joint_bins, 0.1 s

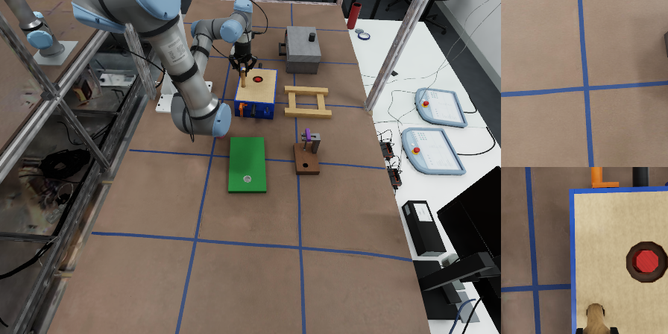R joints 22 -42 107 -114 106 -12, 321 -13 181, 0 -1 -100, 100 -5 0, 27. L joints -90 -88 -96 -97 -137 -4, 514 795 249, 12 -2 -99, -9 -100 1, 88. Camera 421 -1147 986, -3 58 -82, 100 6 1

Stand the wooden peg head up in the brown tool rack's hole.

129 129 130 125 128 128 0 128 128 128 128 128 128 255
